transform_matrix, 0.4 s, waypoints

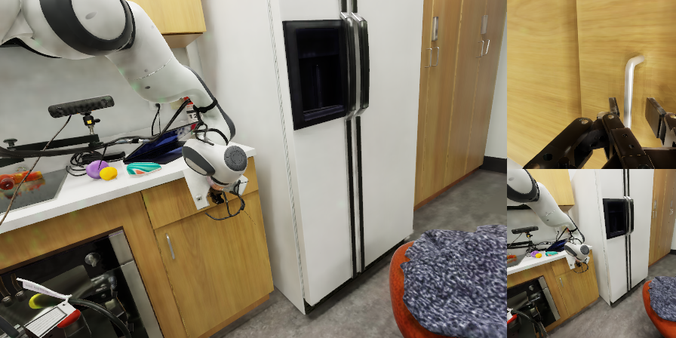R 627 335 37, 19 83 -52, 13 50 86, 32. Camera 186 -446 389, 62 72 -32, 71 -69 -15
matrix: -0.973 0.128 0.190 0.627 0.229 0.502 0.834 0.335 0.011 0.855 -0.518 0.037; gripper: 0.032

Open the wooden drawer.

matrix: -0.973 0.129 0.193 0.629 0.232 0.523 0.820 0.340 0.005 0.843 -0.539 0.029; gripper: 0.000
